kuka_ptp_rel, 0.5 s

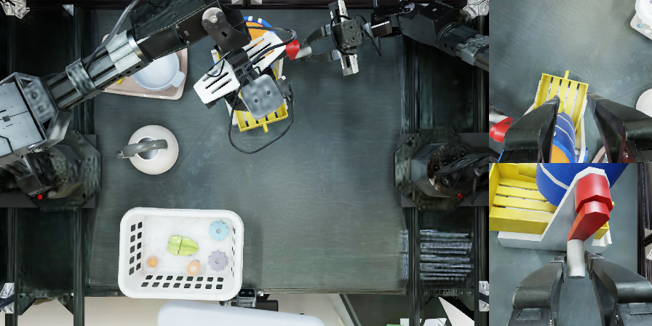R joints -63 13 32 79 56 -141, 270 -128 106, -13 85 -51, 94 27 22, 17. L joints 27 23 -33 -29 92 79, 129 -9 262, -39 -30 -87, -55 83 -4, 29. Camera 8 16 870, 1 -1 -100, 0 -100 1

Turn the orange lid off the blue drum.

R: GRIP(0.0)
L: PTP_REL {A1 20.83, A2 -4.40, A3 12.06, A4 -20.83, A5 -7.38, A6 1.57}
L: GRIP(29.5)
